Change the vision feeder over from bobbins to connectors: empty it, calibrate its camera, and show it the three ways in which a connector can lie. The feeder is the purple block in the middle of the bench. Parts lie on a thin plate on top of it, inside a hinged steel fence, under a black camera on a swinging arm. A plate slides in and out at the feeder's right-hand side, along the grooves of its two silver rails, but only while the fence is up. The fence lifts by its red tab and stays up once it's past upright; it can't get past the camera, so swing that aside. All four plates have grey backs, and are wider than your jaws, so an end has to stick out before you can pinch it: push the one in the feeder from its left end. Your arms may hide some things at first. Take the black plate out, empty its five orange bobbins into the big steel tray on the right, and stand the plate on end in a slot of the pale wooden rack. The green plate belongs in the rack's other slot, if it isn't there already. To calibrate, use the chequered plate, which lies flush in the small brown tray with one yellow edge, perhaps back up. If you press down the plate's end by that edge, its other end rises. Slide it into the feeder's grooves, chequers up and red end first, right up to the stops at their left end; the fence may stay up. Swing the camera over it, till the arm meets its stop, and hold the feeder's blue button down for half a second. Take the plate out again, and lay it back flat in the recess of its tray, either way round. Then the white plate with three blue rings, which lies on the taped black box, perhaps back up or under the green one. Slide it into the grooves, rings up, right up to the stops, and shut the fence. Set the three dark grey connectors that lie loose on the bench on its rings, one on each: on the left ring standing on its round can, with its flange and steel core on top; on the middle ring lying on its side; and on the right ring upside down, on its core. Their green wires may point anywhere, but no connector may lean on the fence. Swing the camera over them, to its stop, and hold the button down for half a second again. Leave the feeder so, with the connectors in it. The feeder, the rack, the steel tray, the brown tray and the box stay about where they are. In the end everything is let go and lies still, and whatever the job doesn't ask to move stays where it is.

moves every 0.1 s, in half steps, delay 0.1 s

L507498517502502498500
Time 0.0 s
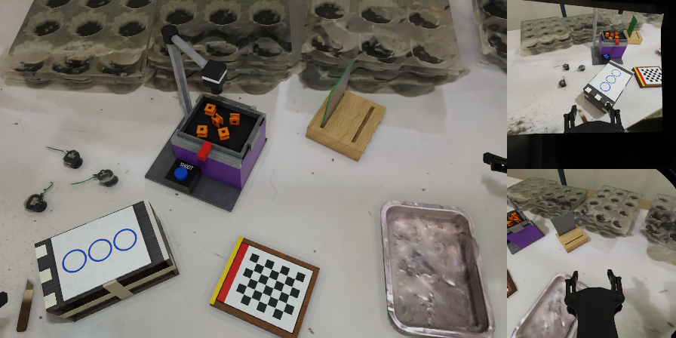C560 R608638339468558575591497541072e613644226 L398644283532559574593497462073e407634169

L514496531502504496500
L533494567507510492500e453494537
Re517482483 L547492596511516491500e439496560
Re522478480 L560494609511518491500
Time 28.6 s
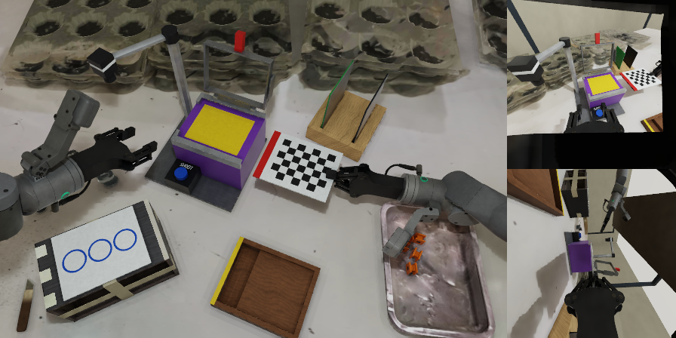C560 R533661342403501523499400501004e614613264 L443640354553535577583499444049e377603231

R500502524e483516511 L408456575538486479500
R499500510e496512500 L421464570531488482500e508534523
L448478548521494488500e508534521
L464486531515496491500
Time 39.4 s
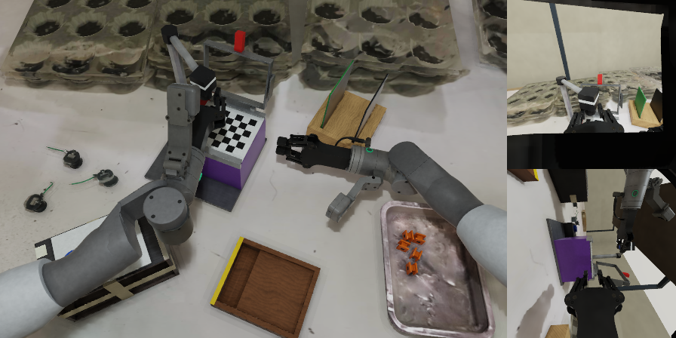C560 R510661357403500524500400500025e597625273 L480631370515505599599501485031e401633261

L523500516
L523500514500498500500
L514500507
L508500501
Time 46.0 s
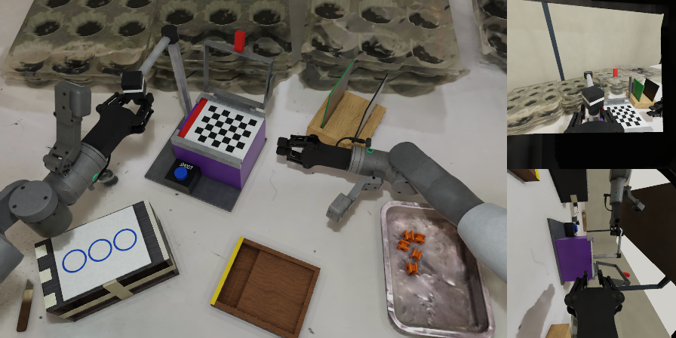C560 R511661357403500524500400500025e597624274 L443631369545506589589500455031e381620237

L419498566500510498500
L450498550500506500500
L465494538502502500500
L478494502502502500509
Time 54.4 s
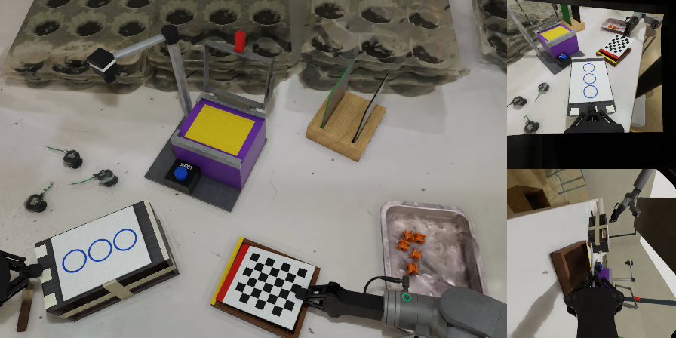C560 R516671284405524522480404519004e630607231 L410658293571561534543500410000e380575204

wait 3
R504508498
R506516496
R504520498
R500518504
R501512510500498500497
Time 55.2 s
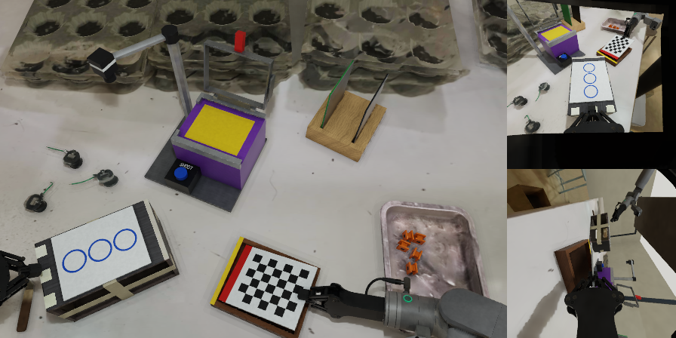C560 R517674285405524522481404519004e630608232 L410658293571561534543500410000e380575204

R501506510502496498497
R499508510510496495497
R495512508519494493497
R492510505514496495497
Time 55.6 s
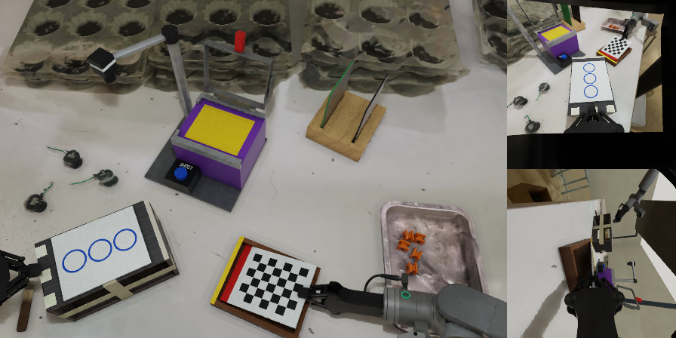C560 R517676285405525520477404513004e630609233 L410658293571561534543500410000e380575204

R490508503506500498497
R492504501502500500514
R496502500502500500511
R498500500502500500508
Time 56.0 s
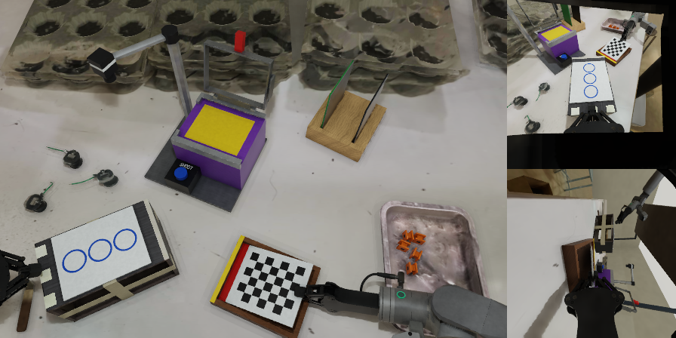C560 R516677286405525521476403510013e629610234 L410658293571561534543500410000e380575204

hold
hold
hold
R506502494
R517504489
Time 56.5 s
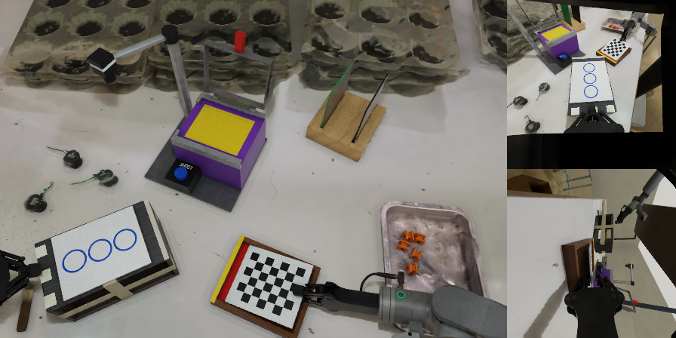C560 R517677286405525521477403509014e629609234 L410658293571561534543500410000e380575204

R525510488496500494500
R527514488495500490500
R533500486496500494500
R539490483498500496500
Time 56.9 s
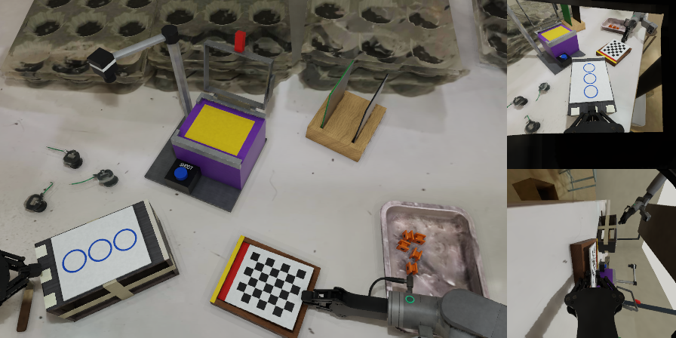C560 R522678283407529520473405512014e631606231 L410658293571561534543500410000e380575204

R535488485
R527486488
R515492493
R506498498
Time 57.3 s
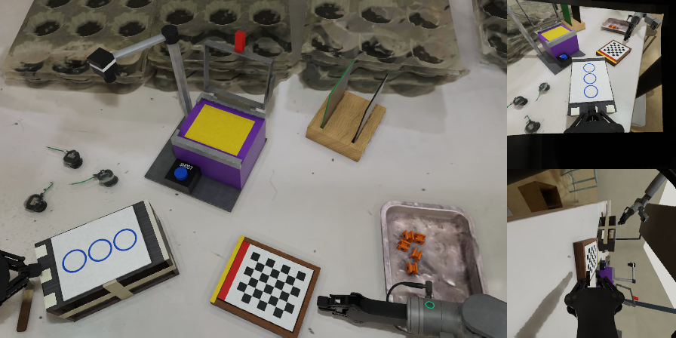C560 R528676281407531520471405512014e632602227 L410658293571561534543500410000e380575204

hold
hold
L502508500
L502516500500502500500
L506522498
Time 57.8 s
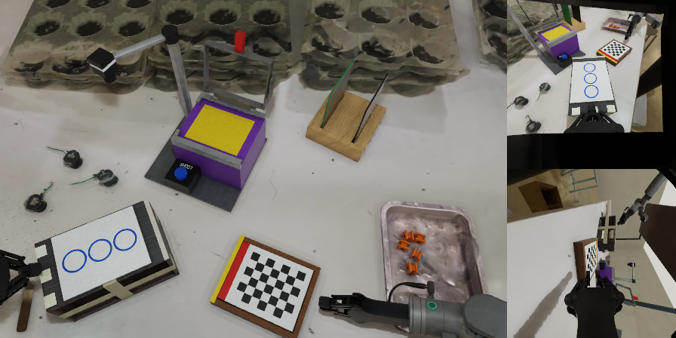C560 R528676281407531520471405512014e632601226 L411659293572561534542501409000e380575204

L504524498
L500516498
L498508496
L498504498
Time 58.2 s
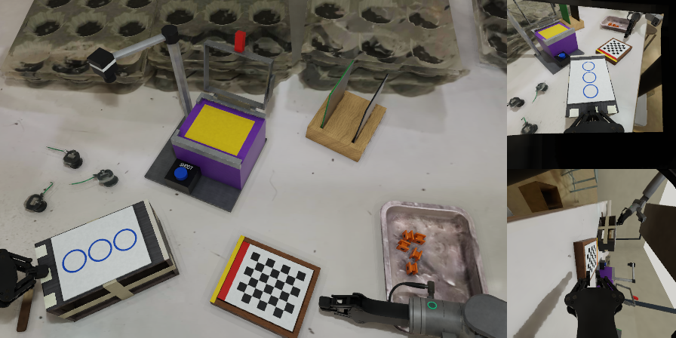C560 R528676281407531520471405512014e632601226 L411662293572561533542501409000e379576205

L498504498
L498504498
L498504498
L498504498
L498504498
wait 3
R500484500 L500498498
R500470500 L502492500
R471458518502496504500 L514492505
R443454534503492508500 L527494512
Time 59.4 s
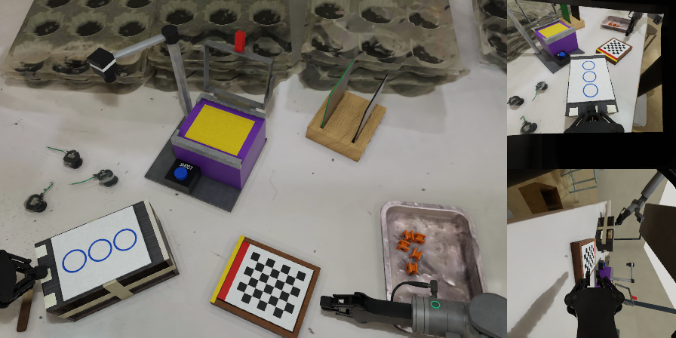C560 R526672282407531519471405512014e631602228 L412662293571562533542499409000e379576205

R410462551505488514500 L539494519
R395478562505486516500 L545494521
R387484564505484516511 L549494520
R387486564505484516511 L551494520
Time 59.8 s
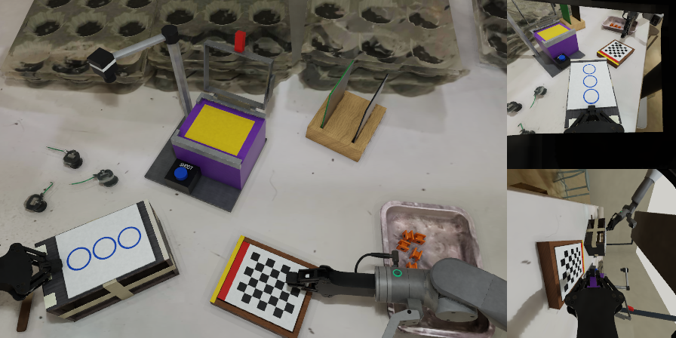C560 R507666292403520511480402508017e625613242 L419662297571562533543500410000e379578206

R387486566505484516513 L551494520
R387486566505486516507e413578586 L551494522
R389484568505486516500e402572577 L543494517
R389486564503486516500 L537494513
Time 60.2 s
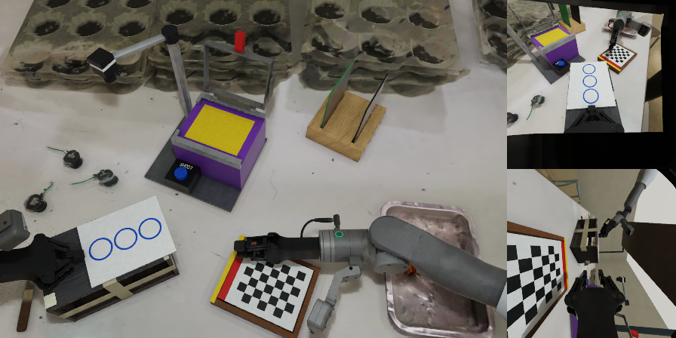C560 R485664305400509500491400503029e610627260 L427662300571562533543500409000e378580207

R402486557503488514500 L510486503
R414486548505488512500 L488476495
R441492534503492508500 L466456528502490502500
R460494521502496504500 L455442561500480504500
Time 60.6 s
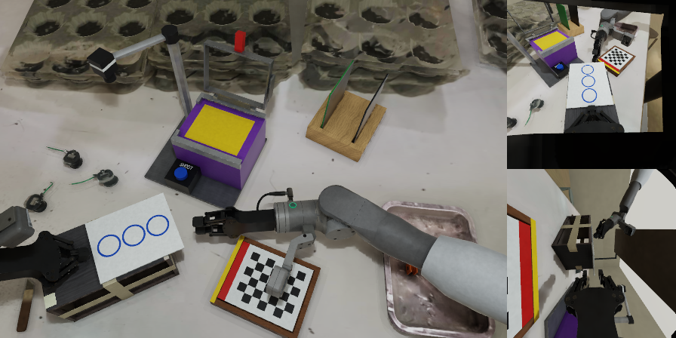C560 R468662314400501492499400500029e593634270 L425658302570562534545498410000e378581208

R481496511 L451444593502468506500
R492496503 L450456611500460506500
L450488613498454506535
L449510615500448504535
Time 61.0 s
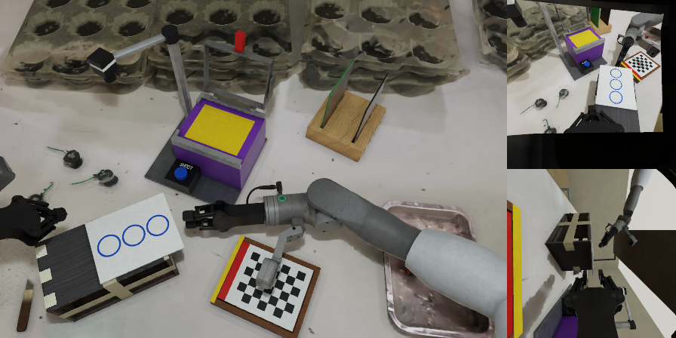C560 R466662315400501491499400500029e589634273 L414652322555567551568499427006e377587211

L454538603498446504540
L457552597496446504532
L457560591496446502520
L457560591498446502509
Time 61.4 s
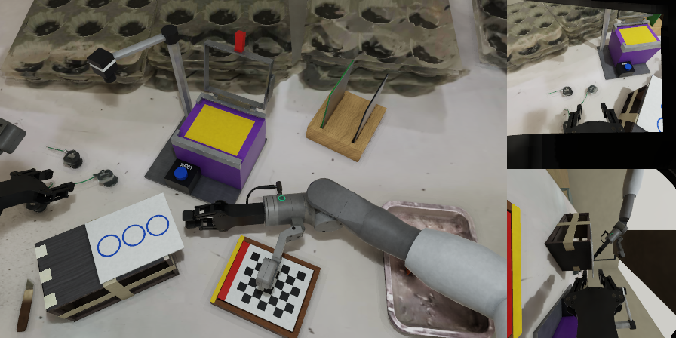C560 R466662315400500491500400500029e589634273 L402664342528571565592501460056e376601221

L462548581500452500500
L470534574502460496500
L478516553502472496500
L487504535502482498500e516544525
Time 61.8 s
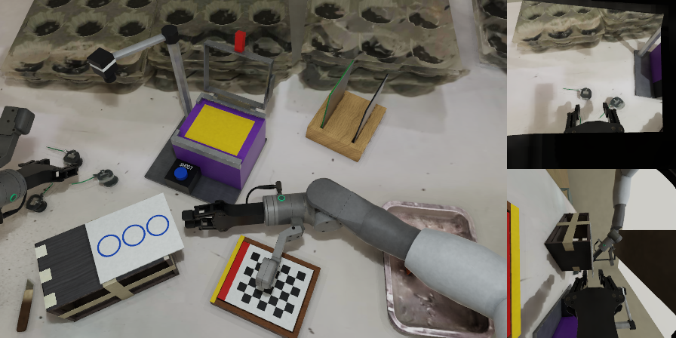C560 R466662315400500491500400500029e589634273 L395674355508572569599500489057e378615230

L493494520504492498500e509526511
L499494510
L498494504
L500490504
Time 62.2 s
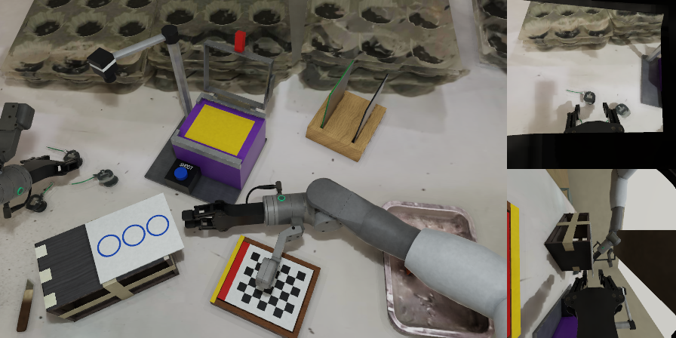C560 R466662315400500491500400500029e589634273 L394674357505571570600500492057e380619232

L502490504
L502490504
L502492504
L502492504
L502492504
L502490504
L500490502
L500492502
L500494502
L502494502
L502494502
L502494502
L502494502
L502494502
L502496502
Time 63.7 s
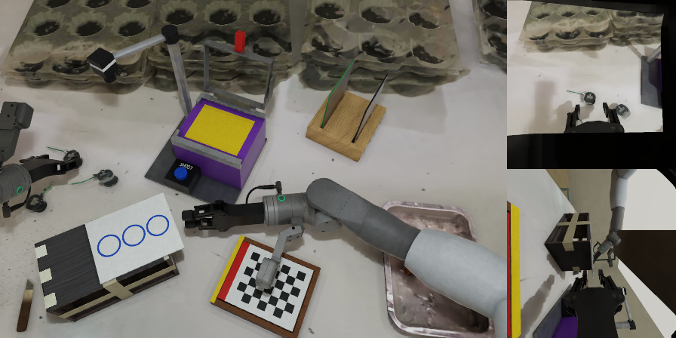C560 R466662315400500491500400500029e589634273 L394674357506571571600500492057e380619232

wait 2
R488500499
R476500498
R462498497
R456498499
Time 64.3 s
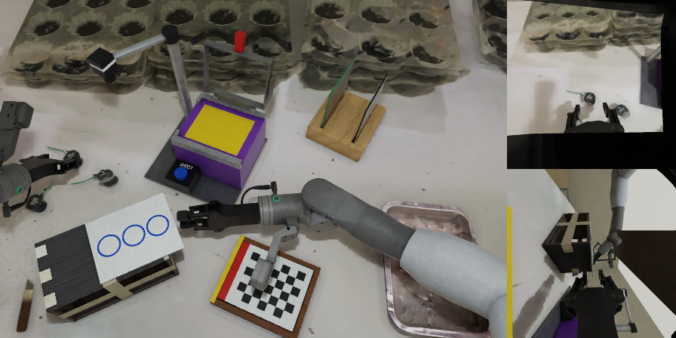C560 R462661315400500491500400500029e586635273 L394674357506570571600500492057e380619232

R462498497
R470498498
R486500501500502500471
R494500502500502500471
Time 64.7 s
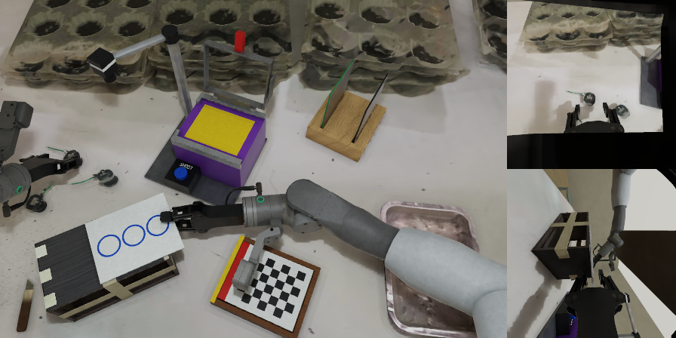C560 R456661315400500492500400500018e582636275 L394673357506570571600500492057e380619232

R500502500500500500482
hold
hold
hold
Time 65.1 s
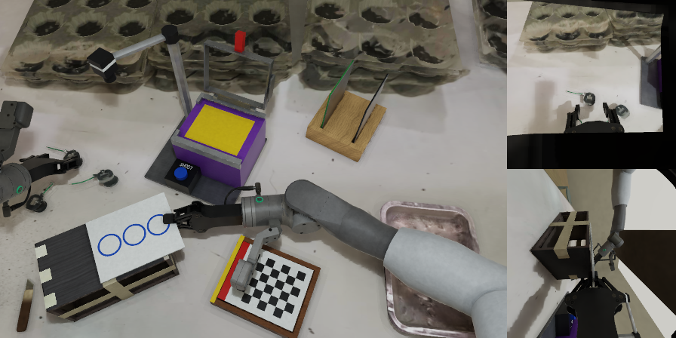C560 R456661315400500492500400500004e583635274 L394673357506570571600500492057e380619232

R508486503
R518470507
R558454526500510500497
R593448541500516502497
R621458549500532506497
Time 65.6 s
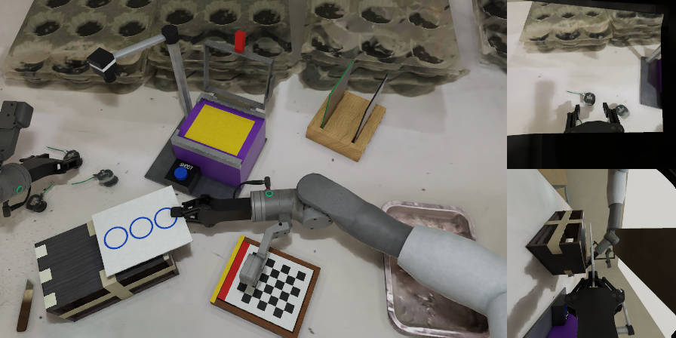C560 R466654319400500497500400501004e592633271 L394673357506570571600500492057e380619232

R627466547499544510497e604502417
R633484540499544512497e591506408
R633492542499540514497
R633506548499538510497
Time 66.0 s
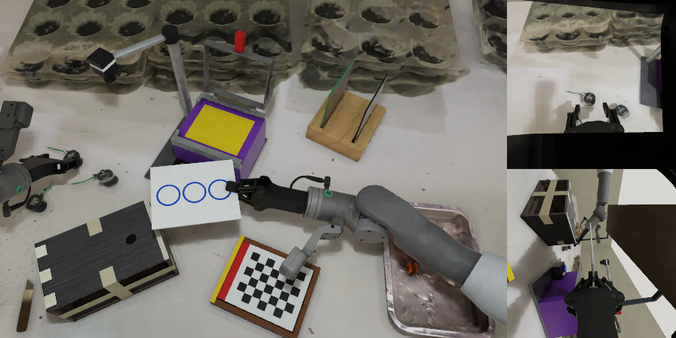C560 R492649328404491526509400499004e609631258 L394673357506570571600500492057e380619232

R633514550498538506497
R631526552496540500497
R628536554494542494497
R611542546495540488497
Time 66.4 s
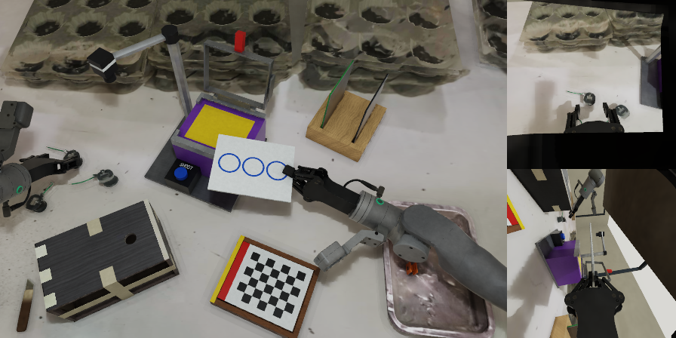C560 R518654339415491552510400499004e618628247 L394673357506570571600500492057e380619232

R595544541495538484497e521492457
R564532525497526488497e512498469
R541520515497516492497
R518508507498508496497
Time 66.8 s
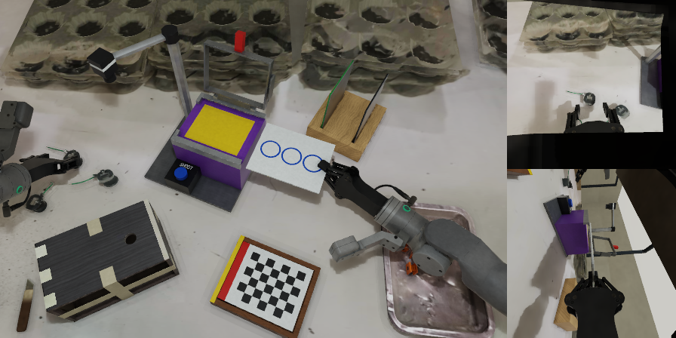C560 R532661345427500568501400500004e622626241 L394673357506570571600500492057e380619232

R508500503
hold
hold
R504498502
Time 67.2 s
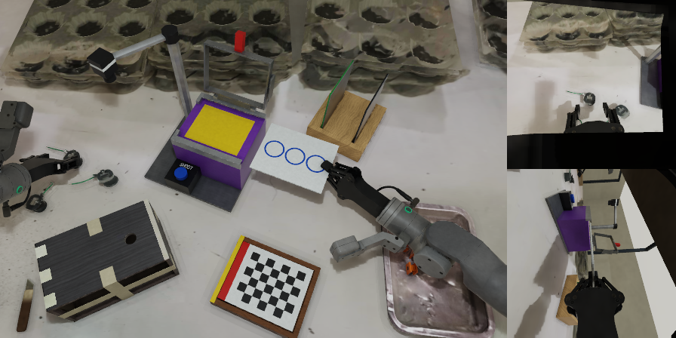C560 R533661346428500569500400500004e622626240 L394673357506570571600500492057e380619232

R504498502
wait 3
R500498504
R497500508
R489500511
R481498511
R475498510
R473498510
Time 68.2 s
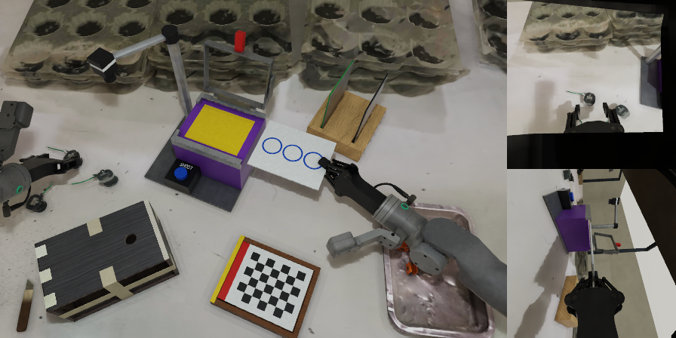C560 R530661348428500569500400500004e621628242 L394673357506570571600500492057e380619232

R473500510
R475500508
R486500505
R492498501
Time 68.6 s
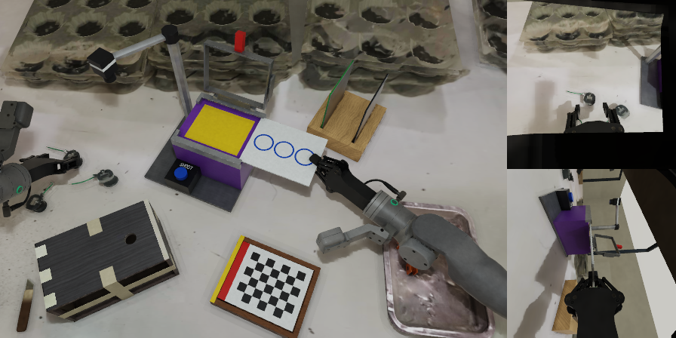C560 R526661350428500569500400501004e619630244 L394673357506570571600500492057e380619232

R496498500
R496498500
R496498500
R496498500
R496498500
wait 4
R488500503500500498497
R475500508
R457500517
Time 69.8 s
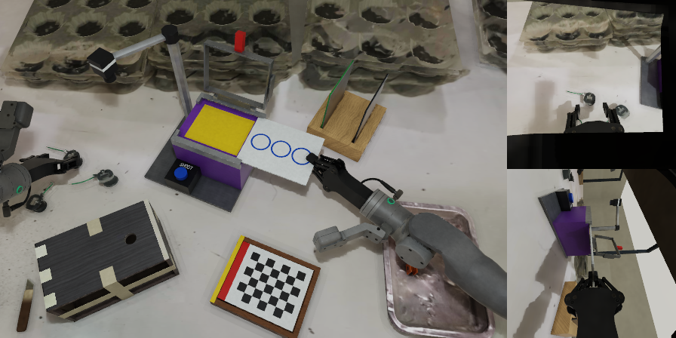C560 R524661350428501569499400500004e617631246 L394673357506570571600500492057e380619232

R442502524
R428502531
R419502534
R438502527
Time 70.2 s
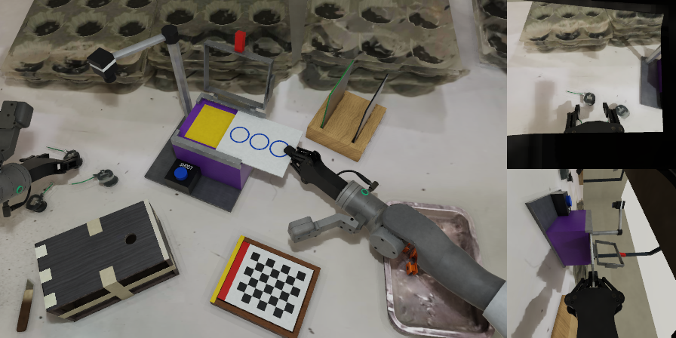C560 R510661356428501569499400500004e610636252 L394673357506570571600500492057e380619232

R459500517
R481500509500502500515
R494502504500502500515
R500502500500500500512
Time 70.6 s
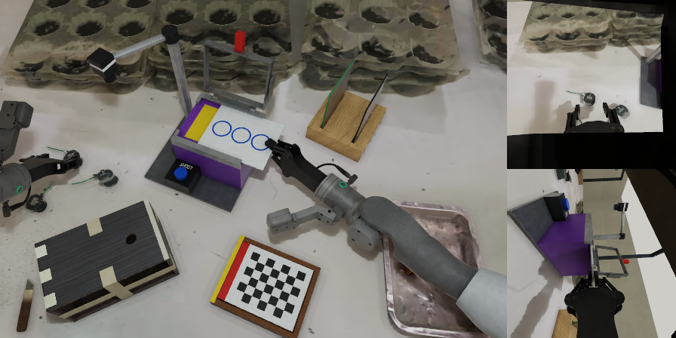C560 R505660359428500570500400500010e605638255 L394673357506570571600500492057e380619232

R502504500
R504506500
R504506500
R504506500
R518506495
R535506491
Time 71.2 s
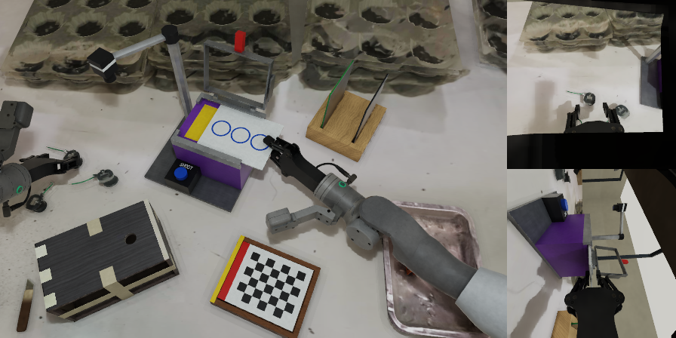C560 R505660358428499569500400499017e606638255 L394673357506570571600500492057e380619232

R543510489
R539510491
R525510494492500503500
R512508499487500509500
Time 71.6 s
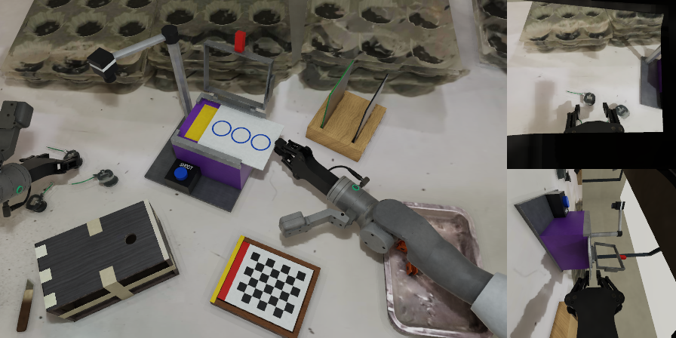C560 R511660357428500569501400500017e609636253 L394673357506570571600500492057e380619232

R504508498474500520494
R502512498464500531494
R500512498459500537492e489526483
R500514498455500541495e487528483
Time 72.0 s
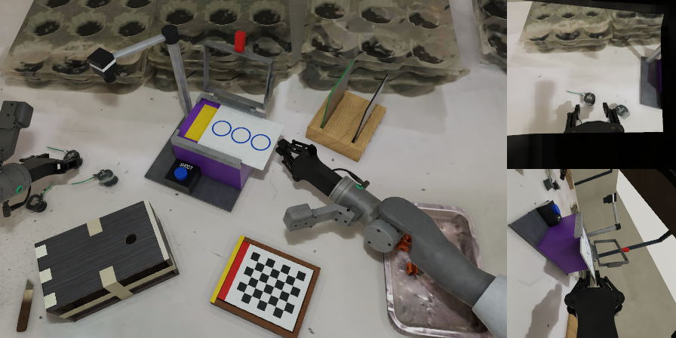C560 R511660356427500569522405523010e609638251 L394673357506570571600500492057e380619232

R502512500459502537495
R502512498468502530500
R502510498479500518495
R502512498485500511500
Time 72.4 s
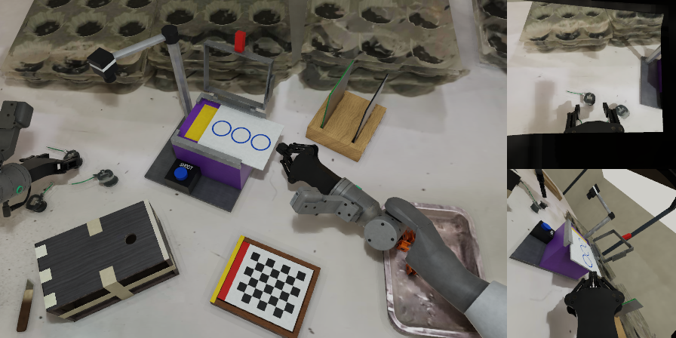C560 R511661356428500569542421544000e606642250 L394673357506570571600500492057e380619232

R485508507492500505500
R467508514
R452506521
R444508522
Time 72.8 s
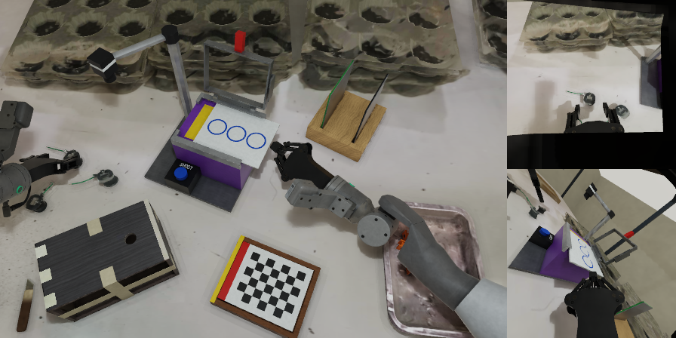C560 R505661359428500569545423546000e603644252 L394673357506570571600500492057e380619232

R457508517
R475506510
R490508505
R490510503
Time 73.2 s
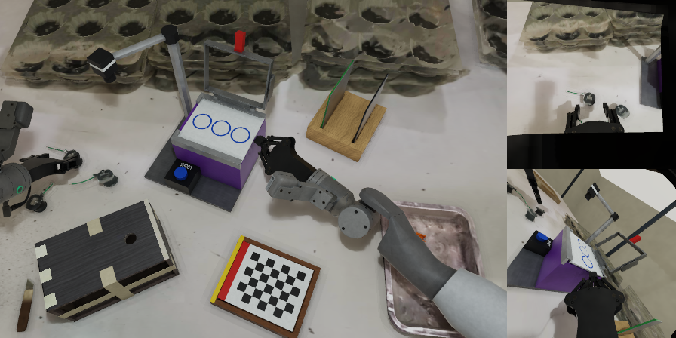C560 R499661362428500570545423546000e598645255 L394673357506570571600500492057e380619232

R490508499
R492508497
R492508495
R492508495
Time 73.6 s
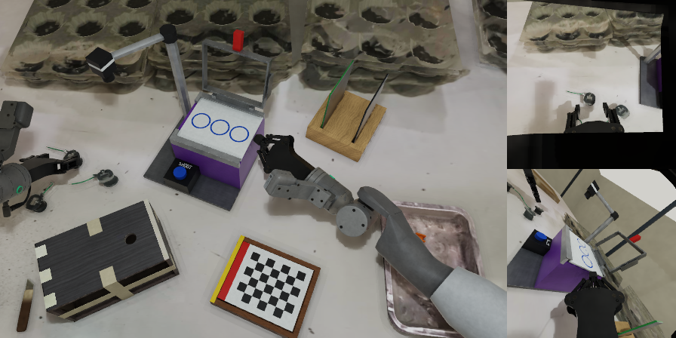C560 R499661363428500570545423546000e598645255 L394673357506570571600500492057e380620233

R494508496
R494508494
R494508494
R494508496
R494508496
R494508494
R494508494
R494508496
R494508496
R509498489 L497516510
R523488482 L497534518
R529454484481500507500 L498550526
R525426492465504513500 L498554532
R501384508454502525523 L500542532
